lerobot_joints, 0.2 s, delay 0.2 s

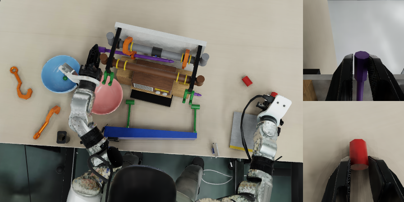R joints -27 -47 8 34 54 18 -8, 379 -373 11, 81 -30 -50, -35 -94 -1, 21. L joints -40 -3 50 -3 -83 41 26, 419 208 163, 100 -4 1, -1 1 100, 17. Camera 77 -5 940, 26 3 -97, 13 -99 0
{"right_j1.pos": -27.4, "right_j2.pos": -46.6, "right_j3.pos": 8.5, "right_j4.pos": 33.9, "right_j5.pos": 54.0, "right_j6.pos": 17.8, "right_j7.pos": -7.6, "right_grip.pos": 25, "left_j1.pos": -39.9, "left_j2.pos": -3.1, "left_j3.pos": 49.6, "left_j4.pos": -3.0, "left_j5.pos": -83.1, "left_j6.pos": 41.3, "left_j7.pos": 26.4, "left_grip.pos": 20}

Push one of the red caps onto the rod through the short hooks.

{"right_j1.pos": -27.4, "right_j2.pos": -46.6, "right_j3.pos": 8.5, "right_j4.pos": 33.9, "right_j5.pos": 54.0, "right_j6.pos": 17.8, "right_j7.pos": -7.6, "right_grip.pos": 9, "left_j1.pos": -38.4, "left_j2.pos": -3.6, "left_j3.pos": 44.9, "left_j4.pos": -3.8, "left_j5.pos": -83.3, "left_j6.pos": 38.0, "left_j7.pos": 26.5, "left_grip.pos": 1}
